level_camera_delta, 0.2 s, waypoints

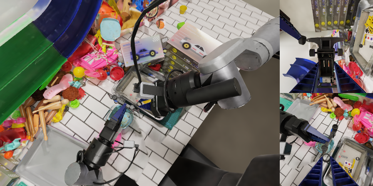R 7 495 138, -69 73 0, 0 0 100, 20. L -57 558 141, 51 0 86, 0 100 0, 36. Camera 771, 1 94 34, 100 -1 0

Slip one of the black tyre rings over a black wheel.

R497499495500498501480 L500500500500500500464
